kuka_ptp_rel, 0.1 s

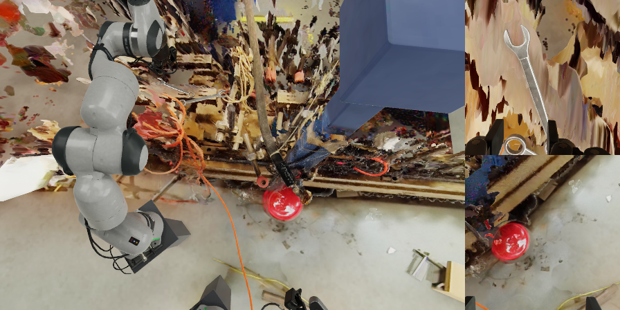R joints -2 -64 -9 -163 -6 127 -7, 346 -308 1244, 46 -1 -89, 1 -100 2, 89. L joints 24 21 22 -91 -8 109 -50, 483 689 1148, -2 -2 -100, 99 12 -2, 40. Camera 297 -1 2101, 18 22 -96, 78 -62 0

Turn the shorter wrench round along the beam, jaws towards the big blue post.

L: PTP_REL {A1 -0.41, A2 0.89, A3 0.41, A4 -0.84, A5 -0.43, A6 1.61, A7 -3.80}
L: GRIP(40.4)
